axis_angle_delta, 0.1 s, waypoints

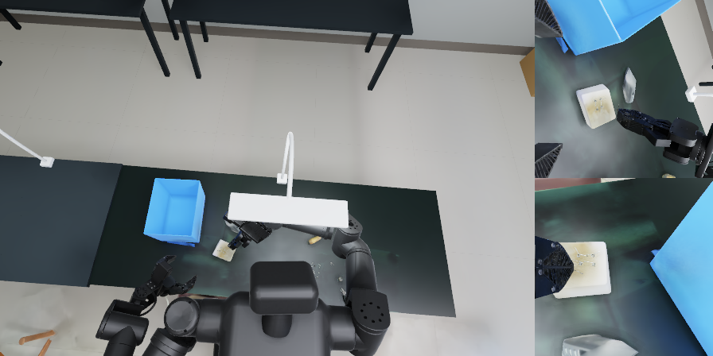R 266 185 80, -20 50 -85, 85 -34 -40, 0. L 158 333 190, 56 -41 -72, -58 -81 0, 108. Camera 51 36 1382, 38 1 -92, 7 -100 2

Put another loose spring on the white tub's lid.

right position: -0.2 1.2 -1.1; rotation: -0.79 0.61 0.01 0.2; gripper: 0.0
left position: 0.0 0.0 0.0; rotation: 0.32 -0.65 0.69 0.6
